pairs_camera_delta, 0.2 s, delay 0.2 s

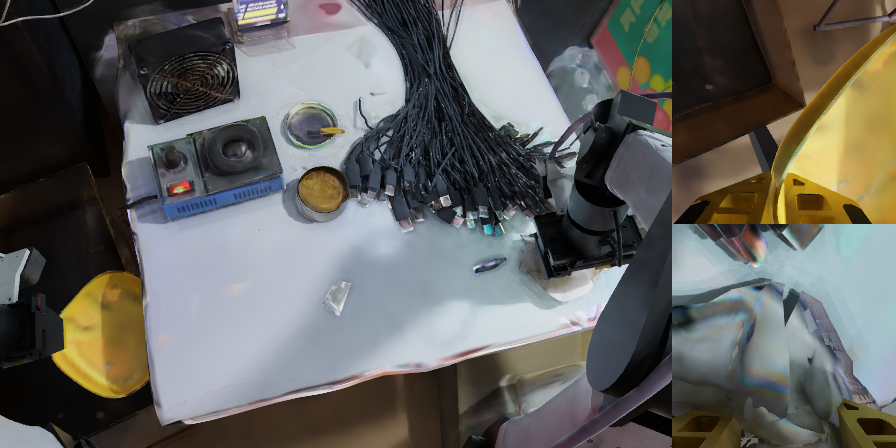R 292 48 751, 19 46 87, 97 -20 -10, 38. L -342 142 747, 29 30 91, 94 -27 -21, 3. Camera 711, 7 -42 -91

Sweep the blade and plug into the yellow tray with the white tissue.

R: position x=-69 y=+8 z=-11 rotation rx=-0.8 ry=-5.2 rz=-7.0 grip=-3 | L: position x=+0 y=+0 z=+0 grip=-3
